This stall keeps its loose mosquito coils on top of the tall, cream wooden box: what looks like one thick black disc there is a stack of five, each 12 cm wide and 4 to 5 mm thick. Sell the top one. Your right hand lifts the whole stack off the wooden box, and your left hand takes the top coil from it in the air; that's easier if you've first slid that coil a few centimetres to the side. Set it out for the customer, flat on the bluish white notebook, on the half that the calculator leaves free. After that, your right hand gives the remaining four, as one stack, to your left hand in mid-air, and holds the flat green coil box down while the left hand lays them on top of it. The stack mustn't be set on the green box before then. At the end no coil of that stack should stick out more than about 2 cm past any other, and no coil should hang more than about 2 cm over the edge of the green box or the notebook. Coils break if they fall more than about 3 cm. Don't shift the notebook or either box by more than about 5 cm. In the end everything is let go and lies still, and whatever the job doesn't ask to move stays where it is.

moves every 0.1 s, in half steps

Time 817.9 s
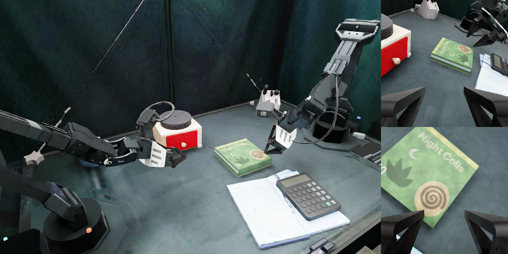C529 R564613422461584537457519412055 L494604399575538554436526572055

R494500506502494501500 L496500507502498501500
R487498511501490503500 L492500514
R472494521503478506500 L486498520503494499500
R459488532503468511500 L485496526504492500500
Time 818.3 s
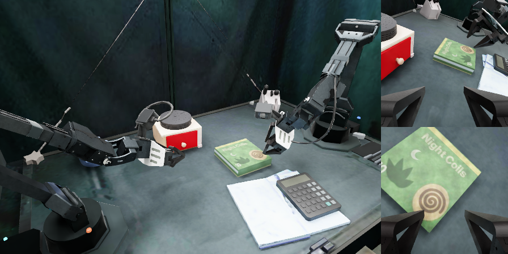C529 R562614424457583535466521408055 L493604401574538555434525571055

R449484540505462512500 L480494535506492501500
R447484544506460513500 L474492545508490502500
R445484544508460514500 L466490555511488502500
R445482544511460513500 L470484557511490502500
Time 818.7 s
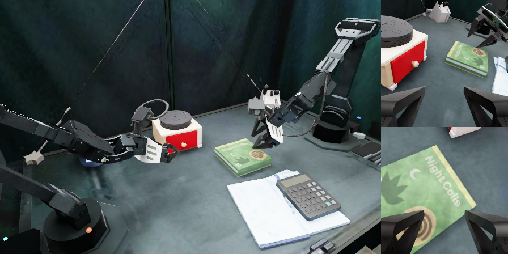C529 R553612432445579527489525404055 L488604407570538560430521568055

R445482544514460512500 L470482561511492502500
R445482544514460512500 L471482562511494502500
R445482544514460512500 L470480564511494502500
R446484545516460512500 L470482564508496502500
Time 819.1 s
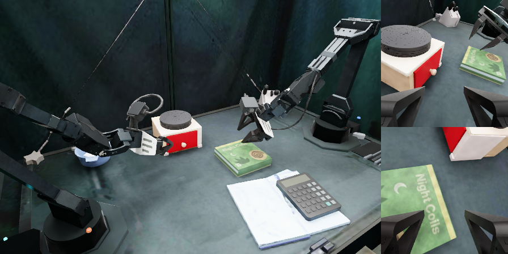C529 R544611439435573519513535407055 L482603417567537564427517566055

R446484545517462510500 L470482564508500502500
R447484544519462511500 L472482565507502504500
R447484544520462509500 L474482561507506504500
R450490543521462507500 L478482559507508504500
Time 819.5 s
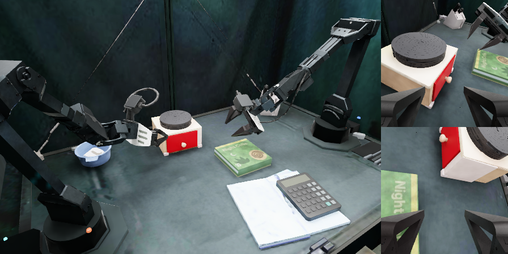C529 R535610447428568511533548418055 L478602426568537563429514568055

R447490544519462506500 L477484556507510504500
R443486543520462509500 L479482557506512506500
R442482541520464509500 L482482552506516506500
R442480541520464509500 L486484549506518506500
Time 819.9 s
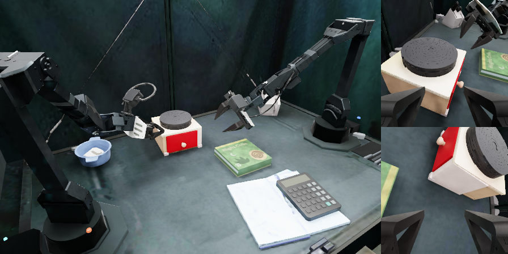C529 R527609454424565502549559436055 L475601435572539557434511575055

R445482540520464509500 L488482546506518506500
R445482540520464509500 L487484543505518507500
R447482541520464509500 L492484539505520507500
R448482539520462509500 L492484537504520509500
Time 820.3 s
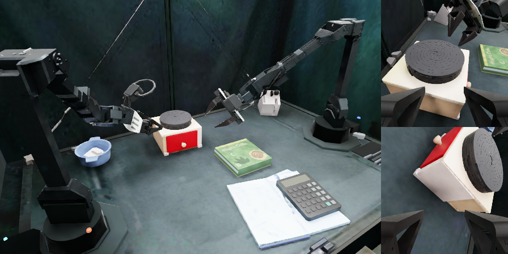C529 R519609461423563493560569459055 L474601441577542548444509582055

R449480540519464511500 L494482534504520509500
R449478540521464512500 L493482533504518509500
R450478538521466512500 L495482529505518507500
R453480538519466511500 L496482528507516508500
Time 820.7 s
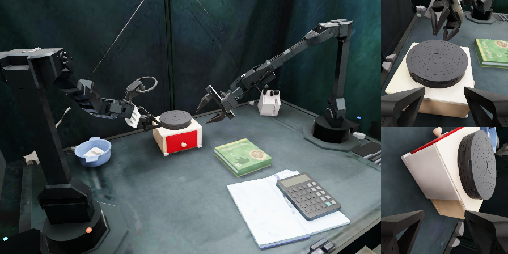C529 R512608467423561483563576485055 L474601445580546538455506589055

R455480534519466511500 L497482526507514508500
R460480534517470510500 L497484521505512507500
R466480527513478510500 L496484519504510505500
R472480521511482509500 L498482515505506503500
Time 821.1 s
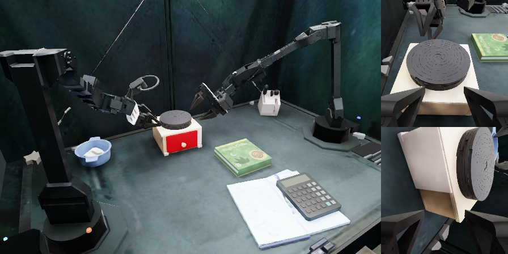C529 R507608472424561476561579505055 L474601447581550531462504592055

R474480517509484508500 L498482515506504501500
R478480518507488508500 L497480512506502501500
R481480517505490507500 L497482512
R482480515503492506500 L498480511
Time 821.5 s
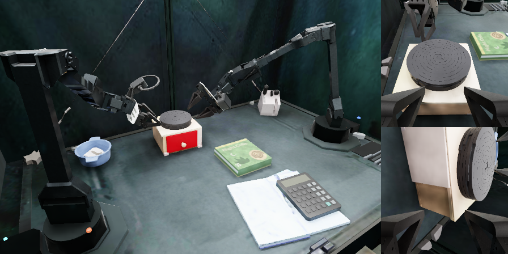C529 R504608474425560472559580515055 L474601448581551529464504593055

R484480512501496505500 L499482509
R486482513501496505500 L498480511504502500500
R486482513503492506500 L499480513505504503500
R485480514503494506500 L498486511
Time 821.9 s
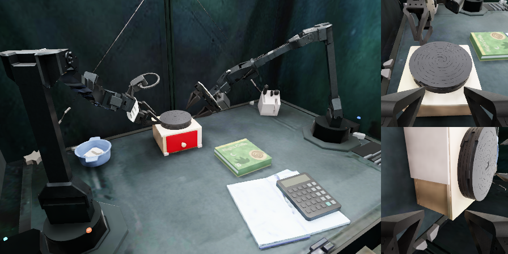C529 R503608475426560470557580521055 L474599449581551529465502594055

R487480511 L499492506
R491478508 L500494504
R492480507 L501496503
R493482505 L501494503
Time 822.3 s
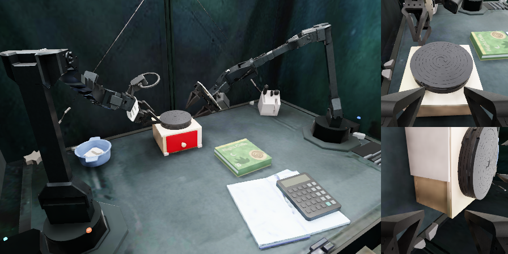C529 R503607476426560470556580522055 L474599449581552529466502594055

R492480507 L501494503
R494482503 L502494501
R496488502 L502496501
R499492502
